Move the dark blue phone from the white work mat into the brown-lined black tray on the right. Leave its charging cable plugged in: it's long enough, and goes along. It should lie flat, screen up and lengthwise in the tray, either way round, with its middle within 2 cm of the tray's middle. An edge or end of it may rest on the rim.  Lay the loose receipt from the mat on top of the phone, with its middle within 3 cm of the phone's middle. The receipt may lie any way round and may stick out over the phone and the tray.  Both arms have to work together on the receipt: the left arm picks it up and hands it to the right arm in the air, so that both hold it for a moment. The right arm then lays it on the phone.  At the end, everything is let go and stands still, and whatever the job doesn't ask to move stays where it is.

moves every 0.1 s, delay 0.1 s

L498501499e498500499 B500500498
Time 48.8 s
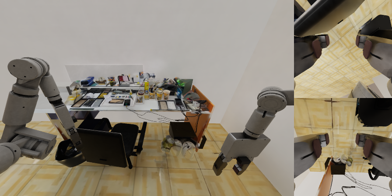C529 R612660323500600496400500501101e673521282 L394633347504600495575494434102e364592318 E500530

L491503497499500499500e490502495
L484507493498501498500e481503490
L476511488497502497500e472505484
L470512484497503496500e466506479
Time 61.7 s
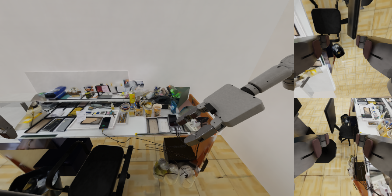C530 R545592334428570499499500600101e671507268 L348591311502600501487501401102e327509240 E500530

B519494498
B519494498
B520494499
B520493499
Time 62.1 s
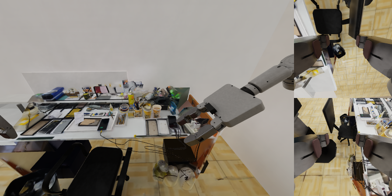C530 R542592335428570499499500600101e669507270 L345591312502600501487501401102e324510240 E500530

B520493499
B519493498
B519494498
B519494498
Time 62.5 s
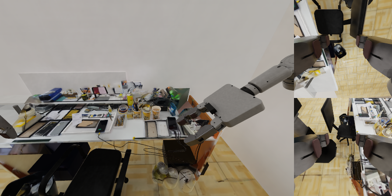C529 R543594336428570499499500600101e669509270 L346593314502600501487501401102e325512242 E500530

B519494498
B519494498
B519494498
B519494499
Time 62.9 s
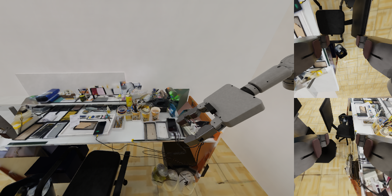C529 R542591335428570500500500600101e668506269 L345590314502600501486501401102e323508243 E500530

B520493498
B520493499
B520493499
B520494498
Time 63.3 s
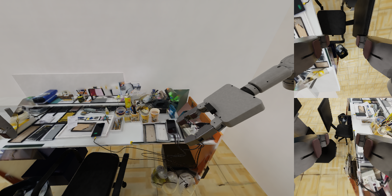C529 R545591336428570499499500600101e671506270 L347590313502600501487501401102e327508241 E500530

B519494498
B519494498
B519494498
B519494498
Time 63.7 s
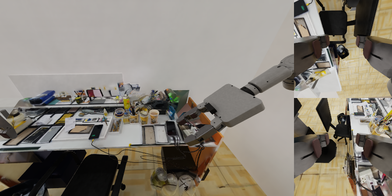C530 R543591335428570499500500600101e669506269 L346589313502600501487501401102e325508242 E500530

B519494499
B519493499
B519493498
B519493498
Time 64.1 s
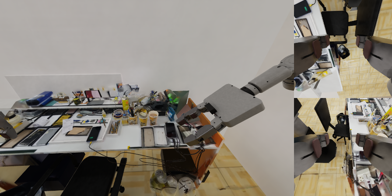C529 R548590336428570499500500600101e673505270 L350589314502600501487501401102e329507242 E500530

B520494498
B520494498
B520494499
B519494499
